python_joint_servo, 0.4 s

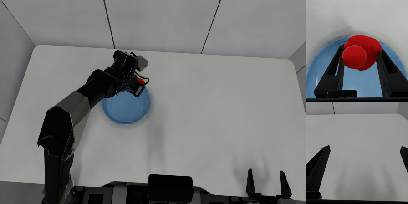R joints 0 0 -1 0 -1 1, 121 -333 117, 100 -1 0, -1 -100 -2, 97. L joints -27 121 -98 30 -7 10, 432 96 81, 45 -36 -82, -62 -78 0, 42. Camera 29 28 828, 40 1 -91, 6 -100 2
right.servo_j([0.007, 0.007, -0.015, 0.000, -0.013, 0.023])
right.gripper.move(0.097)
left.servo_j([-0.463, 2.114, -1.703, 0.532, -0.128, 0.171])
left.gripper.move(0.042)

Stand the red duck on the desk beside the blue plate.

left.servo_j([-0.684, 2.177, -1.730, 0.501, -0.128, 0.178])
left.gripper.move(0.000)
